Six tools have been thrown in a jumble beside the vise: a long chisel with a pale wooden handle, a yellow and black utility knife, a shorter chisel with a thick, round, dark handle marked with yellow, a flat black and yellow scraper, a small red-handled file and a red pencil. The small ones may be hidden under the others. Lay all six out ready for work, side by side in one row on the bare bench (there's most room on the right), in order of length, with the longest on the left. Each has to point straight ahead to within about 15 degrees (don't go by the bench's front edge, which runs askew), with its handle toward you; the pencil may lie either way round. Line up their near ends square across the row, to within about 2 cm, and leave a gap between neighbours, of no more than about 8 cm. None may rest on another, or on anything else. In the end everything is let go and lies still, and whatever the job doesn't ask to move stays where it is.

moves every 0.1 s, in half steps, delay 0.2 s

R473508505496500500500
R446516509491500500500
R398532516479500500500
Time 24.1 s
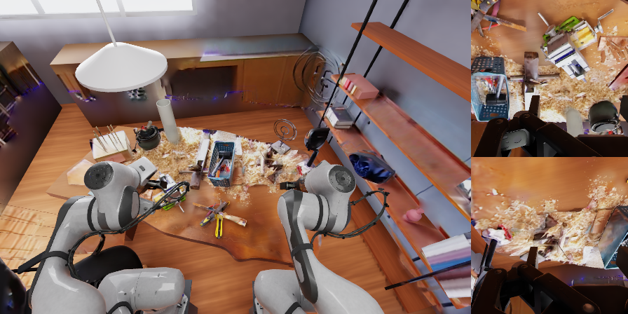C550 R566681362498588547400496502089e550636214 L421682364501589546400500502089e431637216

R358542523470500500500
R338548527459498499500
R329548532453498500500
R329546537446500501500
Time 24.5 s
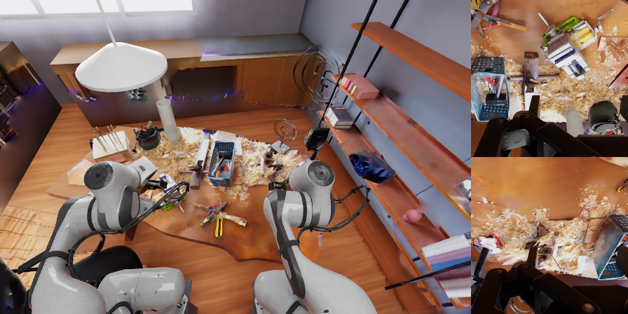C550 R552686362499592540400498502089e551632218 L421682364501589546400500502089e431637216

R327546540442500501500
R326546543442500501500
R322546545442500501500
R320548546446500501500
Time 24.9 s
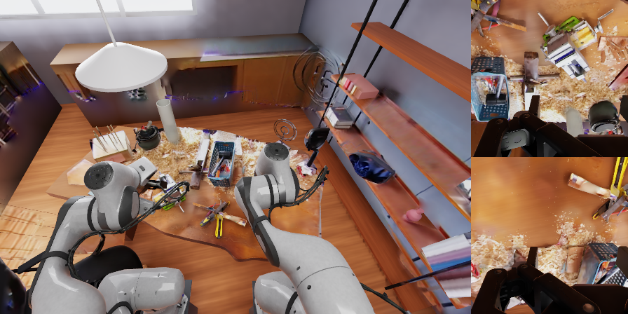C550 R525694365500599514400500501089e550618239 L421682364501589546400500502089e431637216

R318548545452502503500
R326544543463502504500
R333540539474502502500
R367528530483502502500
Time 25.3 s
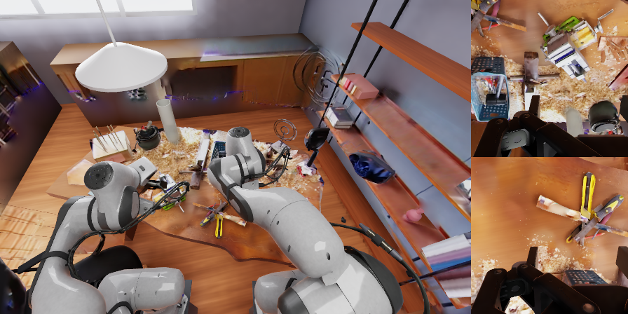C550 R501702370501600493400501500089e546610265 L421682364501589546400500502089e431637216

R398518520489502501500
R440504514494504501500
R470496511
R489492508
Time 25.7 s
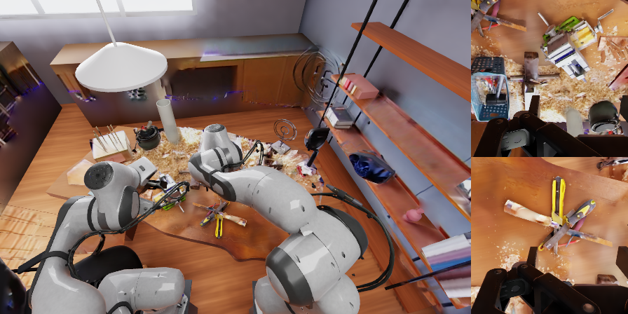C550 R484707373500599486400499500089e542609281 L421682364501589546400500502089e431637216

R494490506
R496490502
R496492502
R498494501
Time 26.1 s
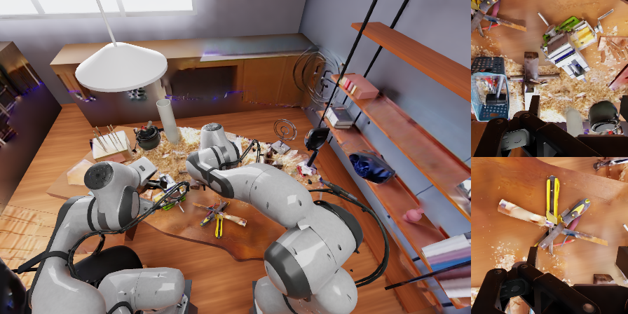C550 R482707374499599486400499501089e542610283 L421682364501589546400500502089e431637216

hold
hold
hold
hold
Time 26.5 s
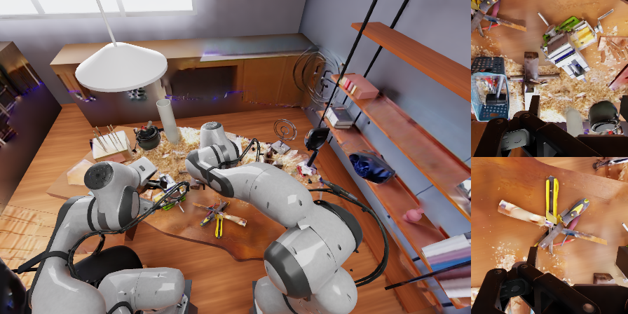C550 R482706374499599486400499502089e542610284 L421682364501589546400500502089e431637216

hold
hold
hold
hold
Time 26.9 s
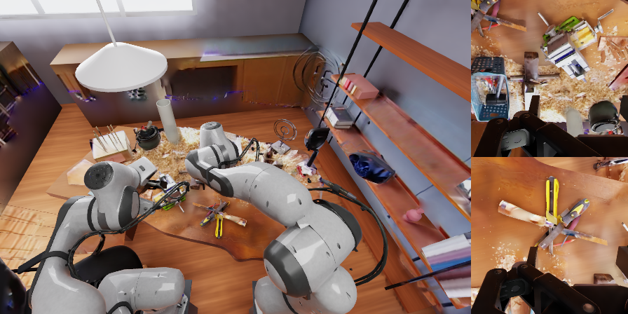C550 R482706374500599486400500501089e542610284 L421682364501589546400500502089e431637216

R494528497505510497495
R486556494510520497495
R475602491520546496483
R469638485529568496486
R469656480535584497478
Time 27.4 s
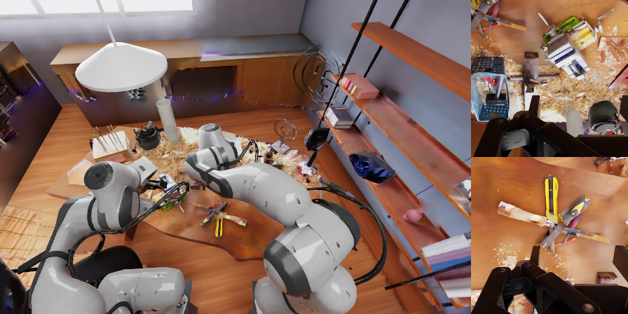C550 R480711374500599489401501511081e541610285 L421682364501589546400500502089e431637216

R472656477538590500489
R485612481529566503490
R486606482526560507500
R484606488525558509500
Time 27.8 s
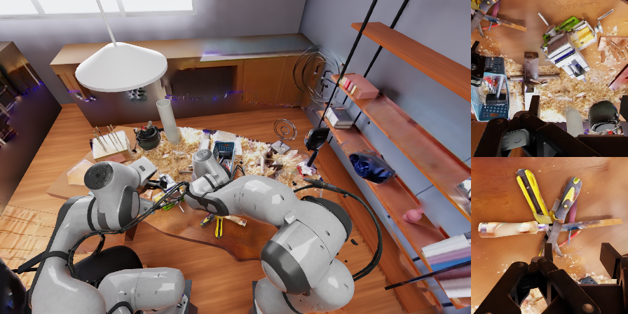C550 R474733371502600506413499550060e539611288 L421682364501589546400500502089e431637216

R487584493521544509500
R486576487512528510500
R487564489505516509500
R492542493503508505500
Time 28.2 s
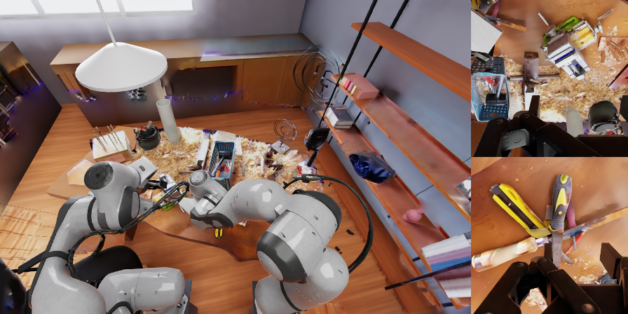C550 R472745371503599516426491567060e537612293 L421682364501589546400500502089e431637216

R495526496501504506500
R499512498
hold
hold
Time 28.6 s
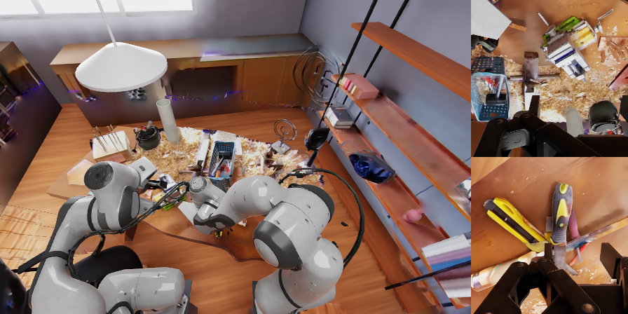C550 R470751369502599516429490570060e536614298 L421682364501589546400500502089e431637216

hold
R504500500
R505502497
R504500495
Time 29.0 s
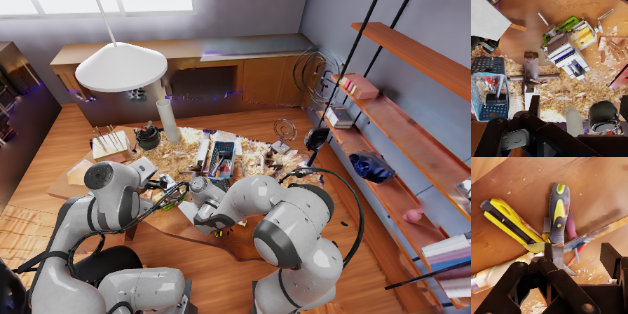C550 R470751370500599517430488570060e536614298 L421682364501589546400500502089e431637216

R504500495
R504498498
R502496499
R503494501
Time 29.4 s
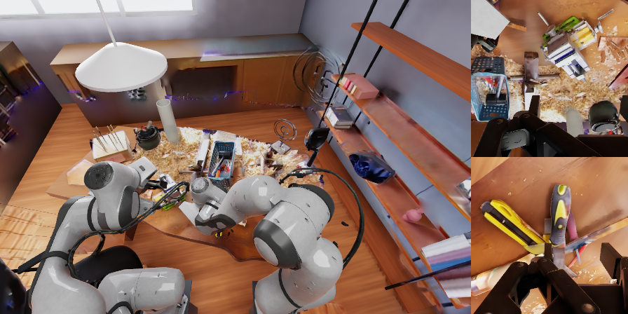C550 R470752370500599517430488570060e536614298 L421682364501589546400500502089e431637216

R503494501
R502496499
hold
hold
hold
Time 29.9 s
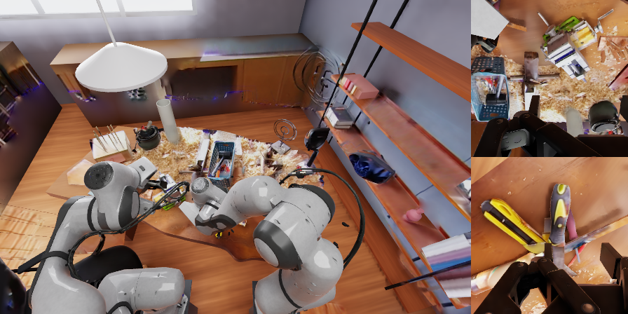C550 R471751370500598517430487570060e536614298 L421682364501589546400500502089e431637216

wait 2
R487528489495500498500
R474556480489500497500
R465572473489500497500
R460582476489498497500
R468578490488498499500
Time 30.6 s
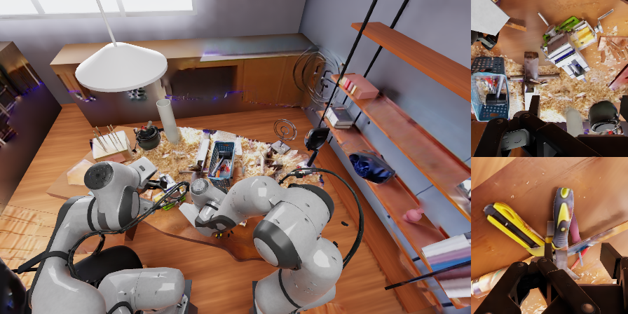C550 R470754367500599516430489571060e536614299 L421682364501589546400500502089e431637216

R472572503487498500500
R479572511486500503500
R482574514486500503500
R482574514486498503500
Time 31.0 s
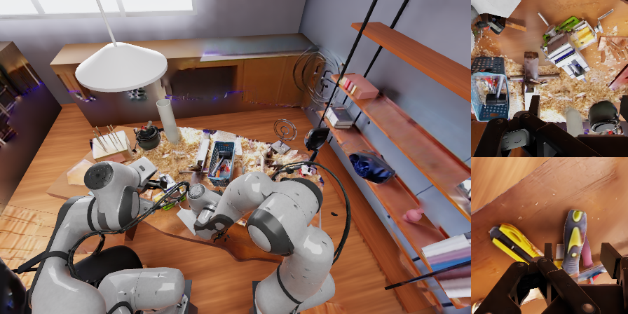C550 R468764363502600509430495571060e533618308 L421682364501589546400500502089e431637216

R482570514488496502500
R482560514489494501500
R484550513492494502500
R484536513495494503500
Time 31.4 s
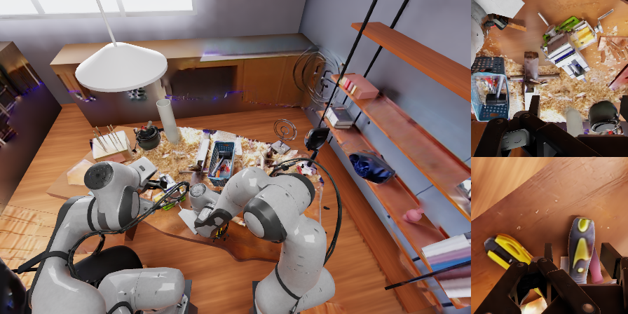C550 R467772363501600502431499573060e532622315 L421682364501589546400500502089e431637216

R487524514496494502500
R487518514498494501500
R489514513
R490514512
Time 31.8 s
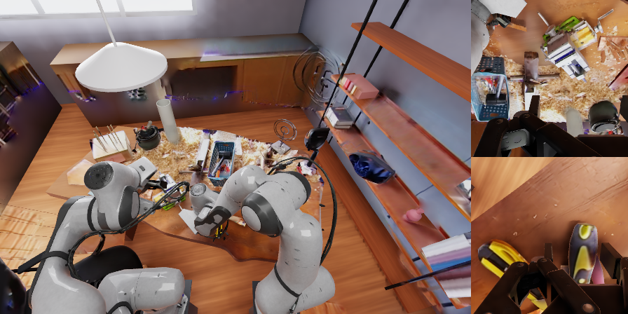C550 R467775363501600500431500573060e531625319 L421682364501589546400500502089e431637216

R491514509
R493514508
R497512506
R498506505
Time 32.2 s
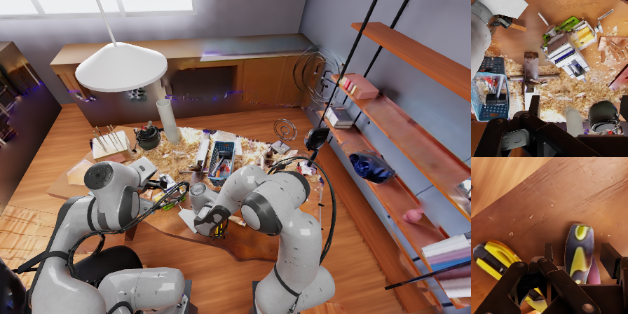C550 R466775364500600500430500572060e531625320 L421682364501589546400500502089e431637216

hold
hold
R502496499
R504496498
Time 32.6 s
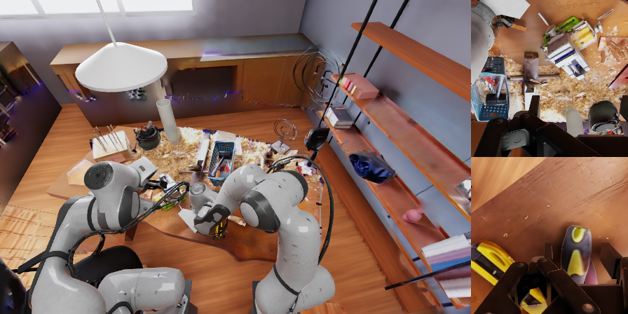C550 R465777365500600500429500571060e531627322 L421682364501589546400500502089e431637216

R504496498
R504496498
R504496498
R504496498
R504496498
R504496498
R504496498500500500460
R502496499500500500460
R501496497500500500460
R501496497500500500460
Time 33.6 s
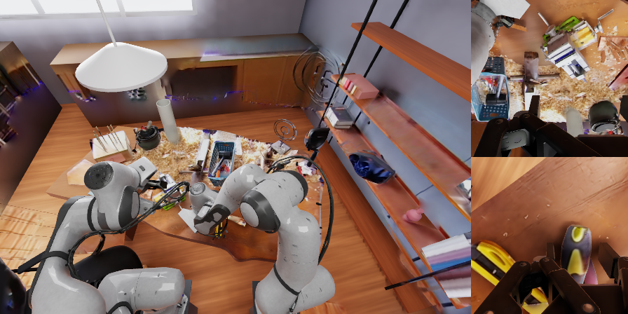C550 R465777365500600500429501571051e531627322 L421682364501589546400500502089e431637216

R501498497500500500466
R501498497500500500467
R501500497500500500467
R501500497500500500467
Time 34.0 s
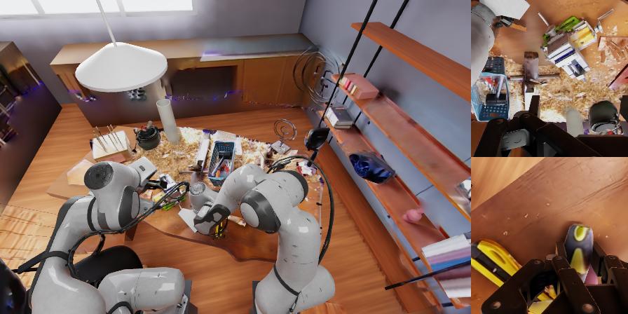C550 R465776365501600500429501571034e531626321 L421682364501589546400500502089e431637216

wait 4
R501466497
R501430497
R548406484499492498490
R595394474500484496490
R653420459501472493490
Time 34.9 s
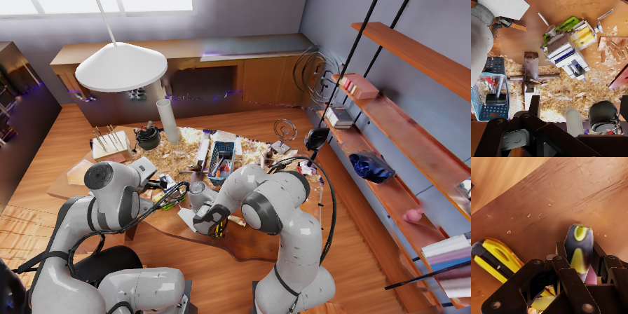C550 R466771364501600499428501570034e533623316 L421682364501589546400500502089e431637216

R690452449502464492490
R708476444501456493490
R706488445500450496490
R700490455498446501490
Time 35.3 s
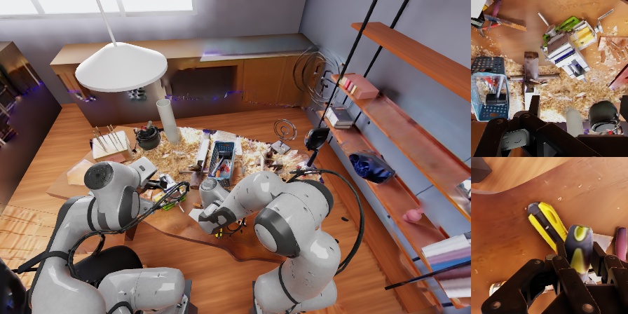C550 R489763358505600496418506557034e539614300 L421682364501589546400500502089e431637216

R696490464497442504490
R695490475495442507490
R695490483494444510490
R691494489493448513490
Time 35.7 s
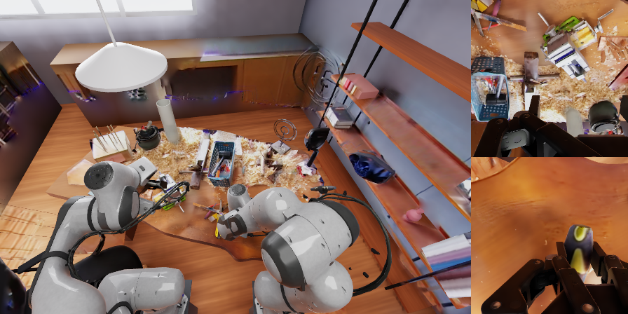C550 R517763350507599493407509534034e542610287 L421682364501589546400500502089e431637216

R690496492493450513490
R684498497495460512490
R681500499496466509490
R647498503498478505490
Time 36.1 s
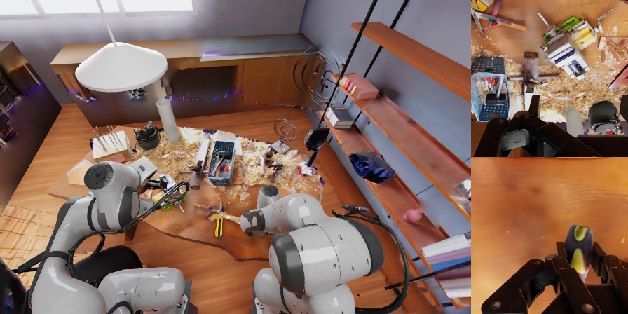C550 R550764346503599489400504506034e547609280 L421682364501589546400500502089e431637216

R614500505499486503490
R565500511498492501490
R534500516
R518500520
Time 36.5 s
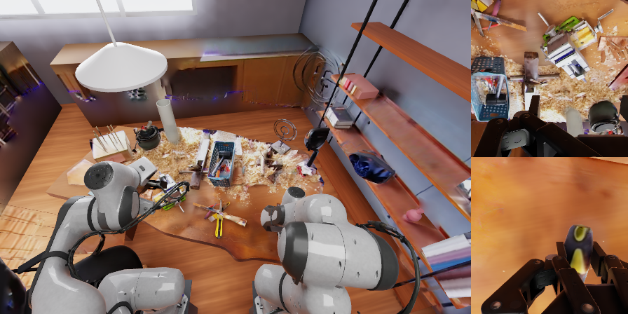C550 R569763343501599488400501499034e551609280 L421682364501589546400500502089e431637216

R513502520
R513502520
R512502518
R509502513
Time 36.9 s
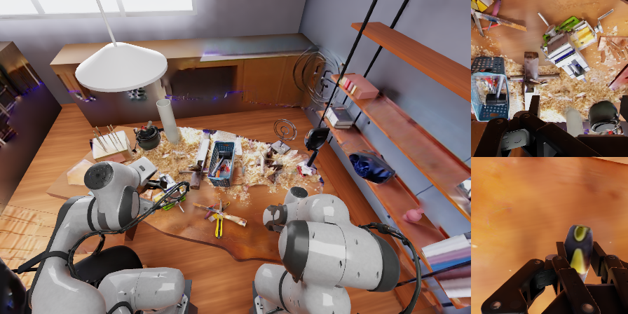C550 R570763345502599488400502497034e552609281 L421682364501589546400500502089e431637216

R506502506
hold
hold
hold
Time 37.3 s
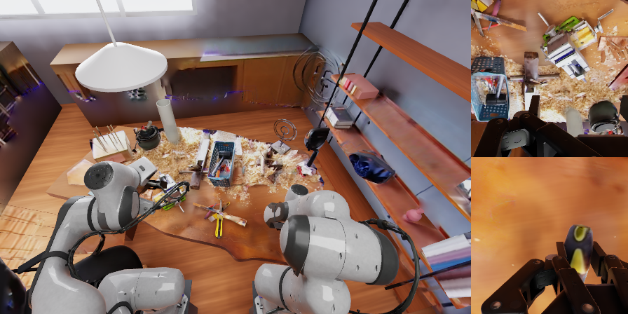C550 R571764346502599487400501497034e552609283 L421682364501589546400500502089e431637216

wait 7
R499522498502508499490
R499546498502516499490
R499564498500516500490
R497576499499512503490
R496572502499508503490
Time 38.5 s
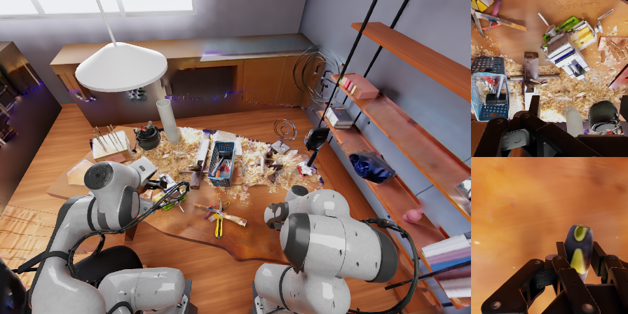C550 R572766346502599488400502500034e554610287 L421682364501589546400500502089e431637216

R497562506499506503490
R498544510
R500528513
R500518513
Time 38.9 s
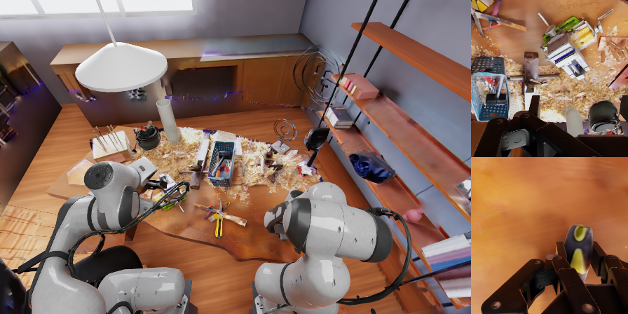C550 R571773344500599487400500501034e557611294 L421682364501589546400500502089e431637216

R500514513
R501512511502506499514
R501512511502506499514
R500512509502504499514
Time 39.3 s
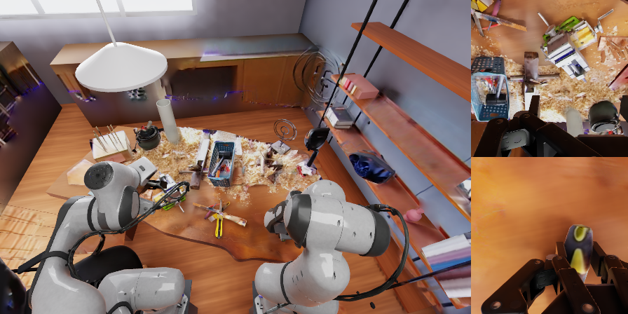C550 R571775345500599486400500501034e558612297 L421682364501589546400500502089e431637216

R500510504500502500507
R498508501
R499504498
hold
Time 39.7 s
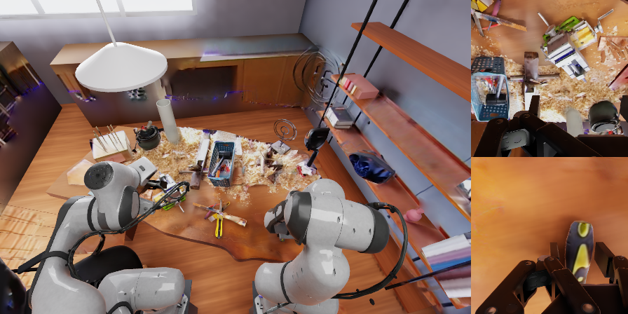C550 R571776346500599487400500503048e558613299 L421682364501589546400500502089e431637216

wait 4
R500464500
R500430500
R491376500505482502500
R479330502509464504500
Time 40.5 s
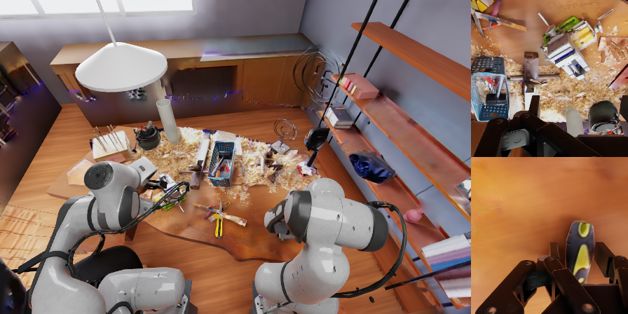C550 R572775346500599487400501504048e557612295 L421682364501589546400500502089e431637216

R425340517514438506505
R375368525520420508505
R334422529522406507505
R317468527519398506500
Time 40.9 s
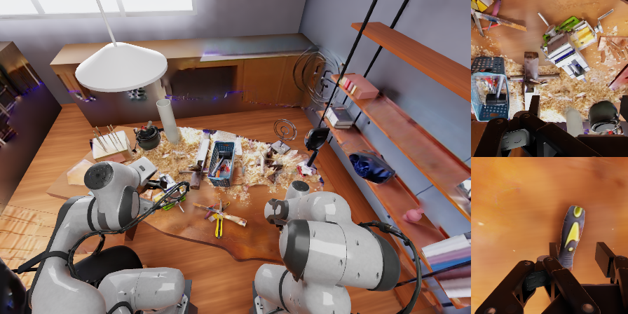C550 R568754352503600492402501480053e551609277 L421682364501589546400500502089e431637216

R318496529517394502500
R322508536518392500500
R323514542516396496500
R321516547515400494500
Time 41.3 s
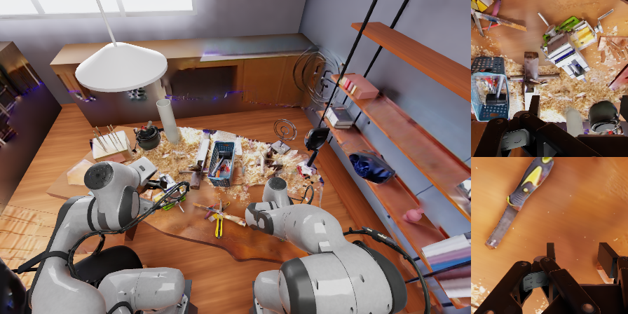C550 R545750358504600503421506439055e548609267 L421682364501589546400500502089e431637216

R325518554510414493500
R329518557507428492500
R359518550502454495500
R388518541499474498500
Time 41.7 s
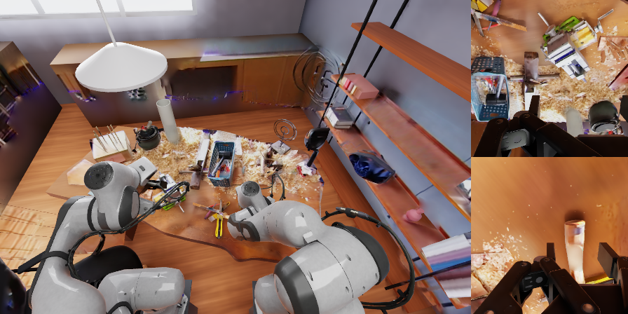C550 R520750364504599515458516410055e546609274 L421682364501589546400500502089e431637216

R428516527496490502500
R460514514
R479510507
R487506500
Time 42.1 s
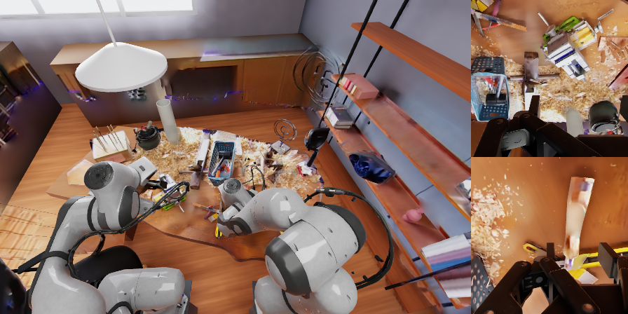C550 R505751370504599517472517405055e543610284 L421682364501589546400500502089e431637216

R490502498
R490500498
R490500498
R492502498
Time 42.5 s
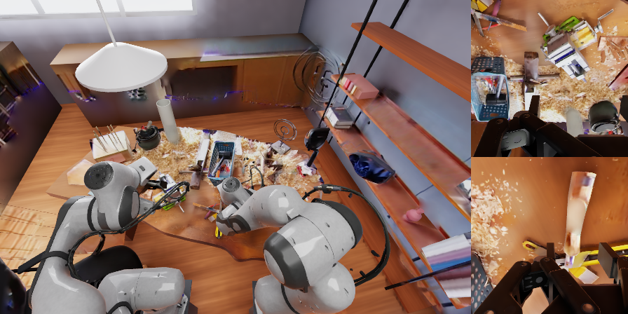C550 R504752371503599516473516405055e542610287 L421682364501589546400500502089e431637216

R496502497
hold
hold
hold
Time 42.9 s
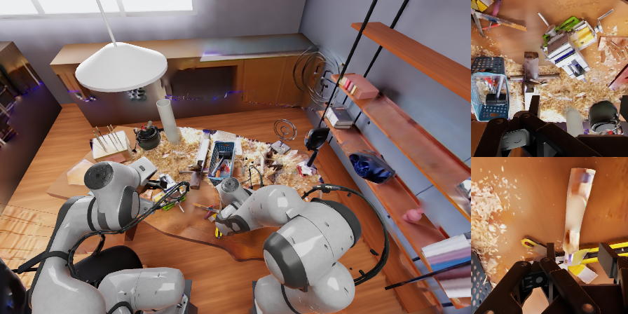C550 R503752371503599516473516405055e542610287 L421682364501589546400500502089e431637216

hold
R503528501494510501500
R505558504488520504500
R503592505482518505500
R506616511478512505500
R503612514480506506500
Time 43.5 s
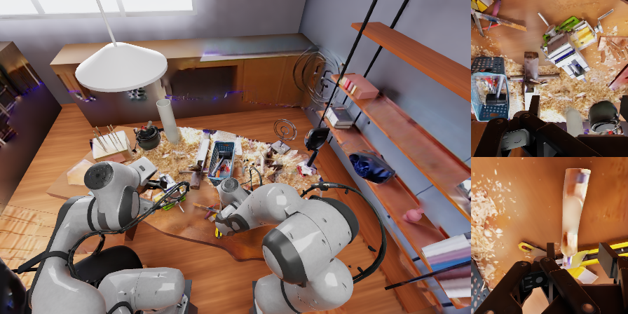C550 R503756370503599513468513406055e542611291 L421682364501589546400500502089e431637216

R501602515483504507500
R499576514489502506500
R498554513493500504500
R499530512
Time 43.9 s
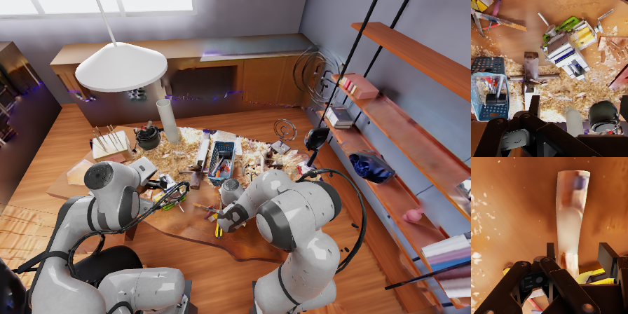C550 R503772369502600501464502407055e541617308 L421682364501589546400500502089e431637216

R501514511
R503504510
R505498509
R506498508
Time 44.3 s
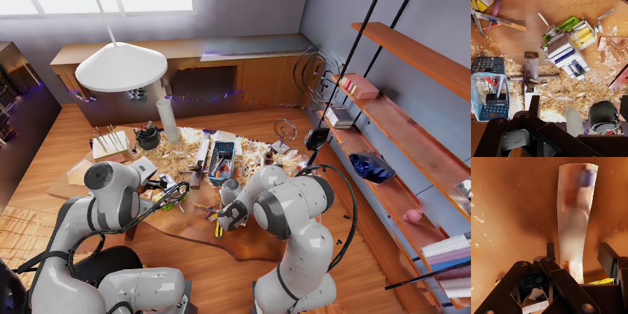C550 R502776370501600499464499407055e540620314 L421682364501589546400500502089e431637216

R506498508
R506498506
R505500504
hold
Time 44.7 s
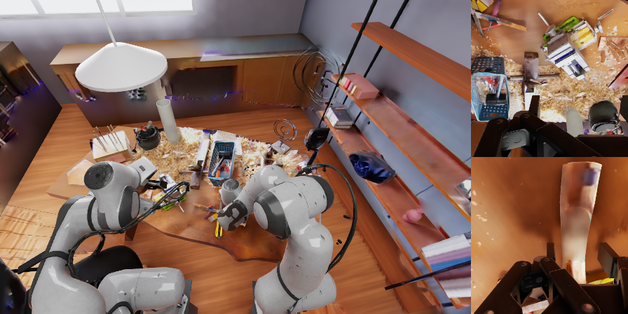C550 R503776371501600500464500407055e540620314 L421682364501589546400500502089e431637216

hold
hold
hold
R500500496
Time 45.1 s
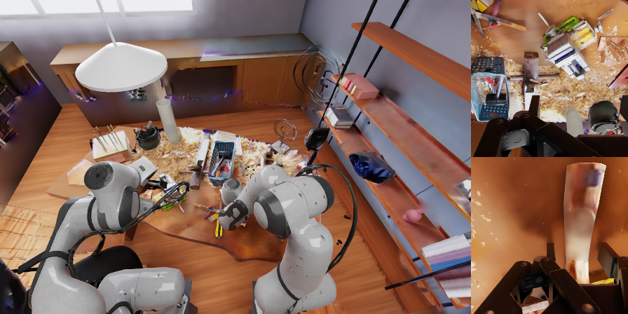C550 R503776371501600500464501407055e540620314 L421682364501589546400500502089e431637216

R500500496
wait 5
R500498500500500500460
R500498500500500500460
R500498500500500500460
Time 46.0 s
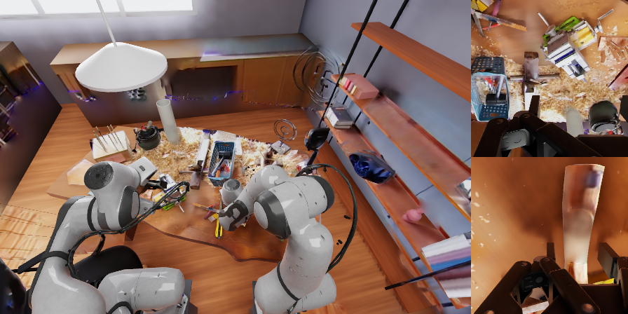C550 R503776371501600500464500407053e540620314 L421682364501589546400500502089e431637216

R500498500500500500460
R500498500500500500468
R500498500500500500468
R500498500500500500468
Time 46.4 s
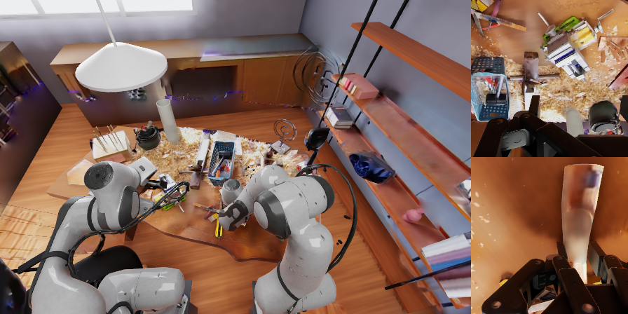C550 R503776371501600500464500407033e541620314 L421682364501589546400500502089e431637216

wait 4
R500468500
R500438500
R525412475500530496490
R552396449502562490490
R576418426505594488490
